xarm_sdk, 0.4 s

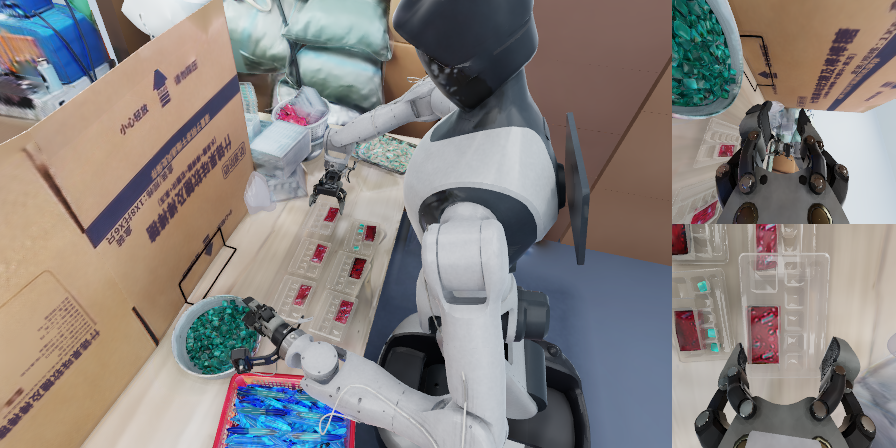R 412 -239 58, 3 57 -82, 100 1 4, 105. L 438 258 188, 90 -42 -9, 8 -4 100, 33. Camera 75 693 1027, 21 -66 -72, -95 -30 -1
right.set_servo_cartesian([411.6, -238.7, 58.0, 176.9, -34.9, 92.3])
right.set_gripper_position(740)
left.set_servo_cartesian([437.6, 257.5, 187.9, 95.3, -0.1, 64.9])
left.set_gripper_position(234)

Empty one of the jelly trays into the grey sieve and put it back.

right.set_servo_cartesian([405.4, -252.5, 16.4, 177.7, -35.0, 92.9])
right.set_gripper_position(730)
left.set_servo_cartesian([438.1, 258.1, 188.9, 95.2, -0.1, 64.9])
left.set_gripper_position(241)
